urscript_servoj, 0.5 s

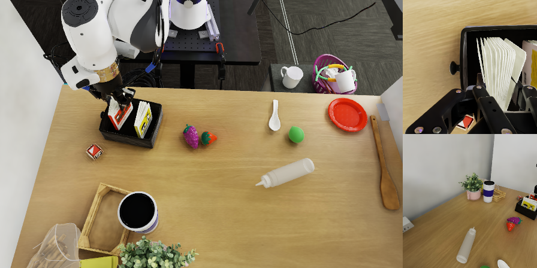R joints 2 15 -25 -128 8 141 -16, 502 -215 113, -1 -2 -100, 23 97 -2, 34. Camera 949 -1 828, -44 5 -90, 1 100 5
servoj([0.0379, 0.2547, -0.4334, -2.2329, 0.1331, 2.4613, -0.2753])
rq_move(158)

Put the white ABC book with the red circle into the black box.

servoj([-0.0060, 0.3358, -0.3857, -2.2152, 0.2230, 2.5421, -0.3614])
rq_move(255)
